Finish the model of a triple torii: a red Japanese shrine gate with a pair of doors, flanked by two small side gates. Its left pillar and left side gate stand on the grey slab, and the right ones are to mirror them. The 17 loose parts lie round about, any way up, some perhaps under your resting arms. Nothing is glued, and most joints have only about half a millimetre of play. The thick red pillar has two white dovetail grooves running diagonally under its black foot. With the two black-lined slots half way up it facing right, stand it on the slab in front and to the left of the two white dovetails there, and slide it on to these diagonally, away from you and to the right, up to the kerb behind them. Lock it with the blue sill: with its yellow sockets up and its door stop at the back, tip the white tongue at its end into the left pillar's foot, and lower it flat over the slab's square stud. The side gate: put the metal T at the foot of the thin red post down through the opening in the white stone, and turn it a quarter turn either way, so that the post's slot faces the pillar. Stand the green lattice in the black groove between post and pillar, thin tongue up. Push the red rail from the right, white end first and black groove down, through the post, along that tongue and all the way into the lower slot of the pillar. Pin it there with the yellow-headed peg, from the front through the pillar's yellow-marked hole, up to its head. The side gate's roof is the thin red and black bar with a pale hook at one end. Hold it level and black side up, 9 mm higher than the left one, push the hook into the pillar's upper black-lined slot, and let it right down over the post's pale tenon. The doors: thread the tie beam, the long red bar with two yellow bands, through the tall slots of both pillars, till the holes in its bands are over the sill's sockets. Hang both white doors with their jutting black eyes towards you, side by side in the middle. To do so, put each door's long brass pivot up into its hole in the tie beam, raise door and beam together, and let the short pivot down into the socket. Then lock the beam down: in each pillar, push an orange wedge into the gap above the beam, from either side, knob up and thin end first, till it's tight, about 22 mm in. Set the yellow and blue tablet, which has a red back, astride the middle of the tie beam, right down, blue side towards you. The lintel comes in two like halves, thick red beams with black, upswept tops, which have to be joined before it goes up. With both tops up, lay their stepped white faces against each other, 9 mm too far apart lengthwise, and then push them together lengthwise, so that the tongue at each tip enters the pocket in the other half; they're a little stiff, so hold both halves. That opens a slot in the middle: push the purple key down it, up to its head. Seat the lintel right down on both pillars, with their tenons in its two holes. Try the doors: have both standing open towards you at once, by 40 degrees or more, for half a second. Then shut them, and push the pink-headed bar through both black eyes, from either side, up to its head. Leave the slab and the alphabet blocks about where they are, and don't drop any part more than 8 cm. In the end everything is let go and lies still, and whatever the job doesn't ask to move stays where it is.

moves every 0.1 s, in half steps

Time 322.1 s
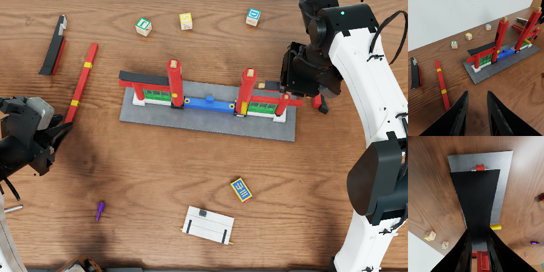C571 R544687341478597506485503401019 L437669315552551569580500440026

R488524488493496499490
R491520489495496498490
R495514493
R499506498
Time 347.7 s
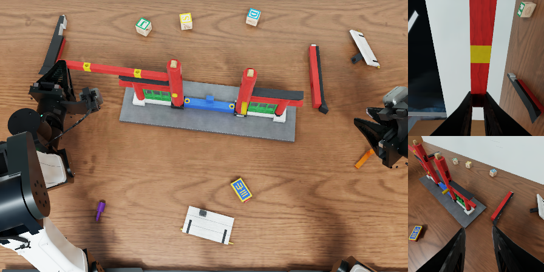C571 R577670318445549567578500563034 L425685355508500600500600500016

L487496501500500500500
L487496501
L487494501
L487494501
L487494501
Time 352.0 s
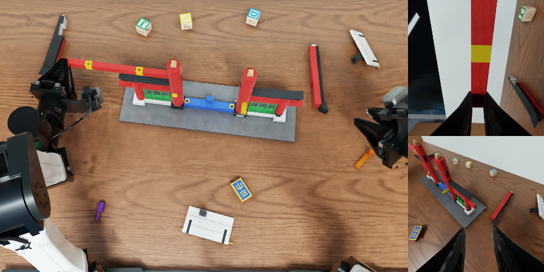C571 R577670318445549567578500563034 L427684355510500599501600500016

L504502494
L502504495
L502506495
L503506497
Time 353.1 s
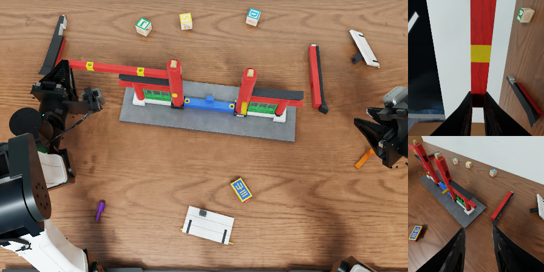C571 R577670318445549567578500563034 L428684355510501599502600499016

L525498498
L533494497502498504500
L540490496
L541490495502498506500
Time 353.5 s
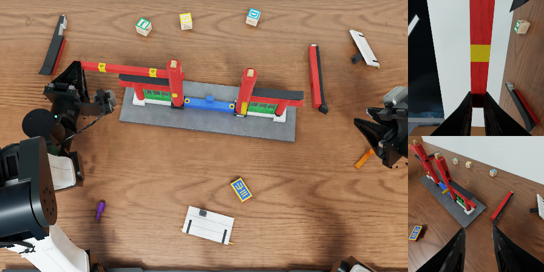C571 R577670318445549567578500563034 L435684354512501599502600499016

L540490496501496508500
L539490494501496508500
L539490494501494508500
L538494497501494506500
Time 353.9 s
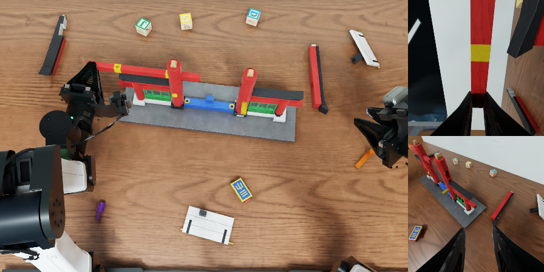C571 R577670318445549567578500563034 L444682353513500599499600500016

L538496497501494506500
L538498497501494506500
L535498496501494506500
L535500496500494504500
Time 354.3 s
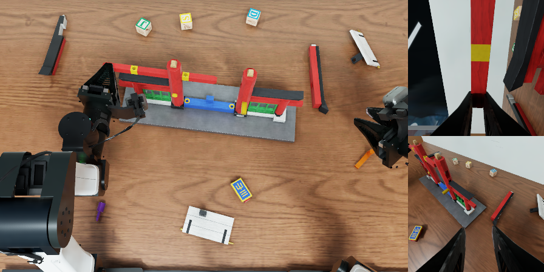C571 R577670318445549567578500563034 L452682352513500599498600500016

L533502497500492504500
L521502498500492504500
L513502499501492502500
L508502499500492500500
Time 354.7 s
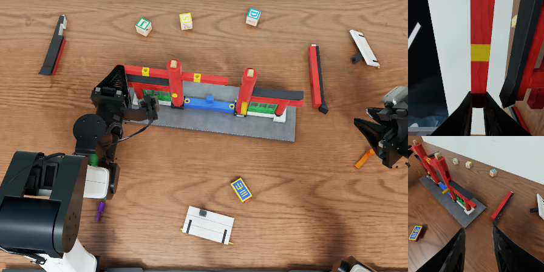C571 R577670318445549567578500563034 L458682351513501599497600500016

L511502500500494500500
L509504501
L504504500
L505506502499494498500
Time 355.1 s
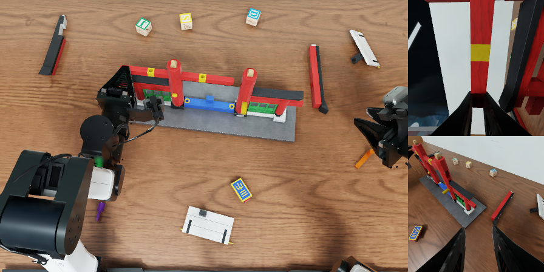C571 R577670318445549567578500563034 L460682350512500599497600500016

L507508501
L513508501498498496500
L513508501
L512510502
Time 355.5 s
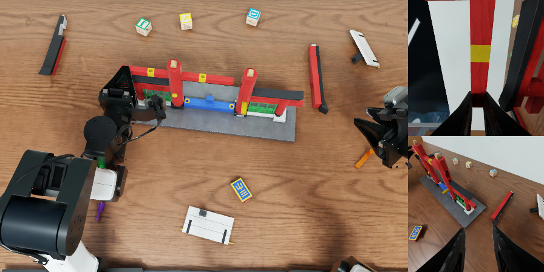C571 R577670318445549567578500563034 L460682350508500600497600500016

L512508502
L512510502
L512510502
L512510502
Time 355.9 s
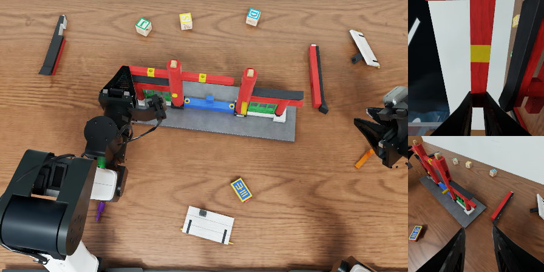C571 R577670318445549567578500563034 L460682350508500600498600500016

L512508502
L512508502
L512508502
L512506502
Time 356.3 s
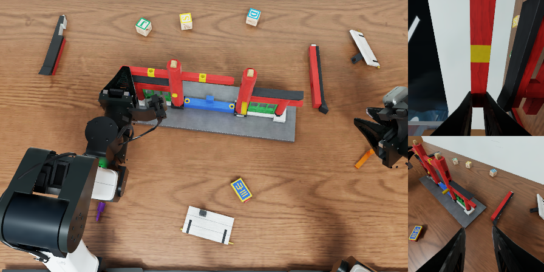C571 R577670318445549567578500563034 L460683350508500600500600500016

L512504502
L510502502
L509502501
L509502501
L509502501
L507502501
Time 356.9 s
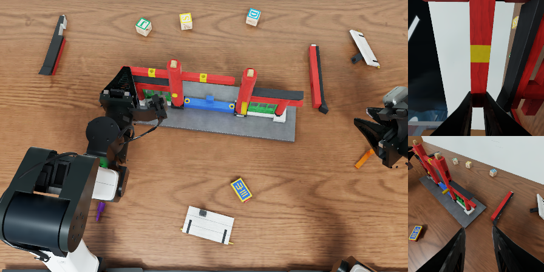C571 R577670318445549567578500563034 L461683350508500600500600500016

L507502501
hold
L490498502
L486498502501494502500
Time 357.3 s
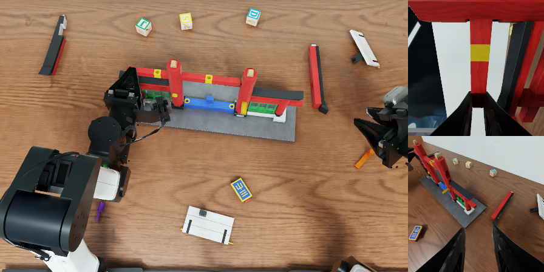C571 R577670318445549567578500563034 L464684350513501599499600499016

L484498503502492499500
L484498503502492499500
L490500502500494500500
L498498501
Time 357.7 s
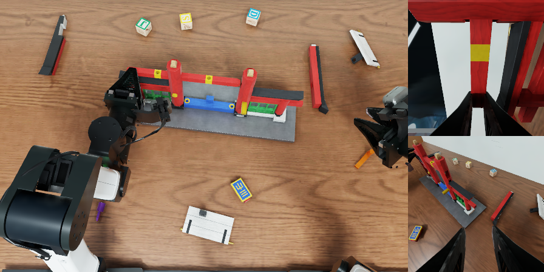C571 R577670318445549567578500563034 L464684350513501599499600499016

L503496501
L509498501501496497500
L505498502
L505498502
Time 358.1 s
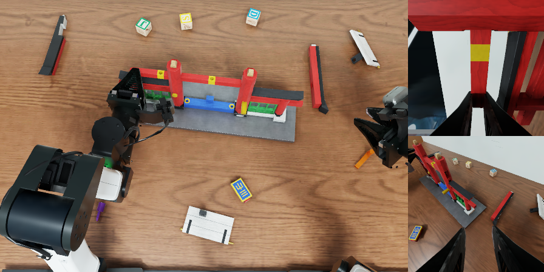C571 R577670318445549567578500563034 L465684350513501599499600499016

L503496501
L501496502501494497500
L498496501501494497500
L496496502
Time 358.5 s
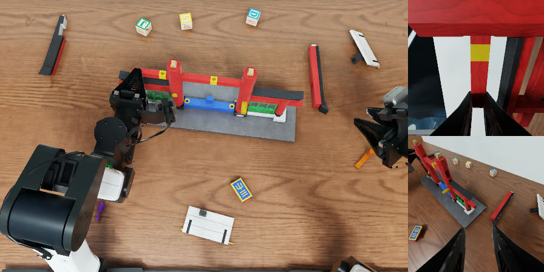C571 R577670318445549567578500563034 L466684350513501599499600499016

L494496502
L494494502
L494496502
L494496502
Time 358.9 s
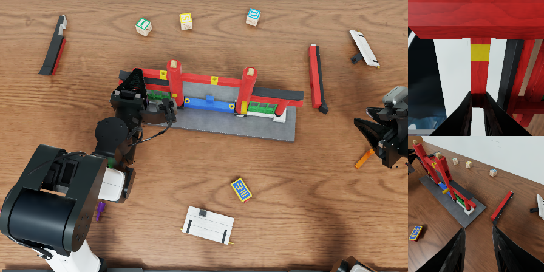C571 R577670318445549567578500563034 L467684350513501599499600499016

L494496502
L494496502
L494496502
L494496502
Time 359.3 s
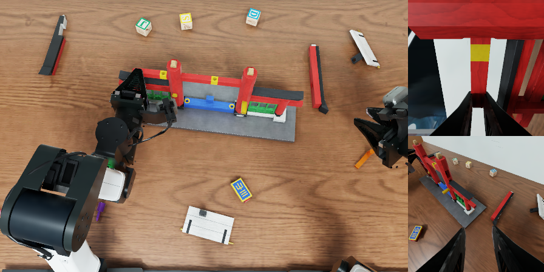C571 R577670318445549567578500563034 L467684350513501599499600499016

L494496502
L494496502
L505496502502502499500
L517496499502506499500
L525498498
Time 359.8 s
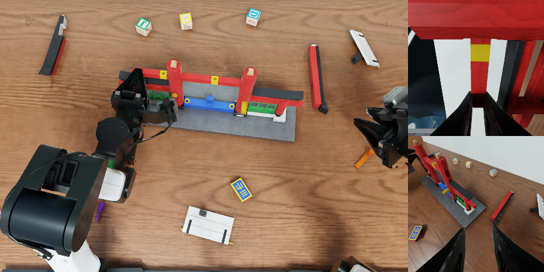C571 R577670318445549567578500563034 L467684350513501599500600499016

L534498498
L537502495
L536506493
L528508495
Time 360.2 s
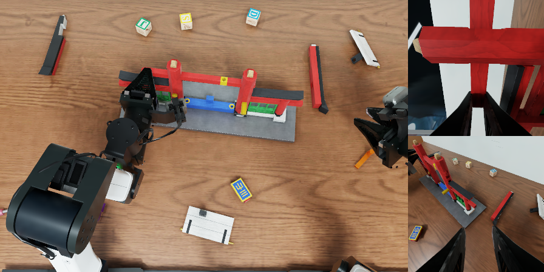C571 R577670318445549567578500563034 L472683350513500599501600500016

L526508495498502501500
L524508494
L528508495
L524508496
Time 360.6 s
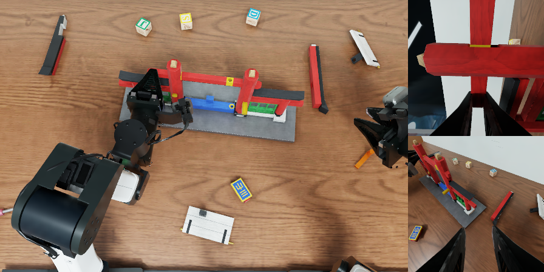C571 R577670318445549567578500563034 L475683349512500599501600500016

L522510495
L524510496498506501500
L528512495498506501500
L522510495499506503500
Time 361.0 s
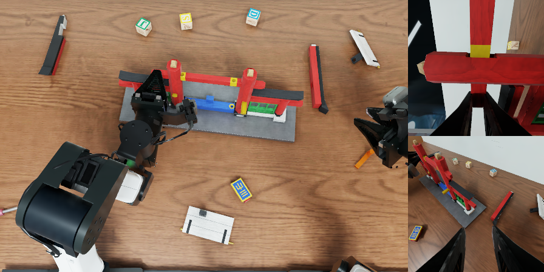C571 R577670318445549567578500563034 L477684349512500599502600500016

L516508497499506503500
L510506498499506503500
L510506498499506503500
L510506498499506503500
L510506498499506503500
L510504498499506503500
L510506498
L508504499
L508504499
L508504499
L507504497
L508504499
L507504497499502503500
L507504497499500503500
L507504497
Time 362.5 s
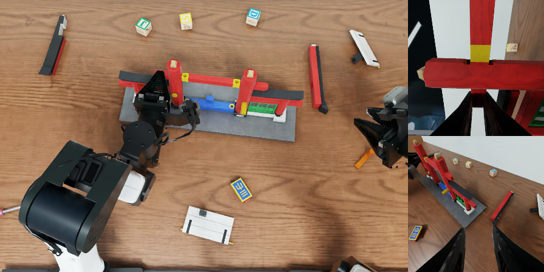C571 R577670318445549567578500563034 L479685349512500599502600500016

L503502497
hold
hold
hold
